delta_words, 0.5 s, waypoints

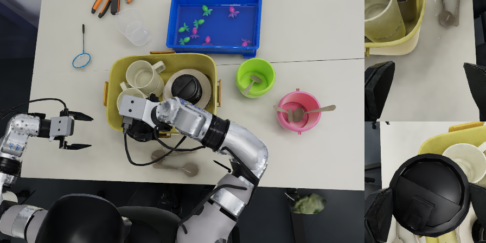R -232 644 115, -73 68 2, 14 11 98, 78. L -405 695 93, 66 75 -2, -1 -2 -100, 69. Camera 874, -18 97 16, 98 18 0

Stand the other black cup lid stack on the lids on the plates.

R right 80 down 34 away 98 tipaway 4 cw 22 tipright 3 close 18 L right 69 down 58 near 75 tipnear 5 cw 9 tipright 4 close 37
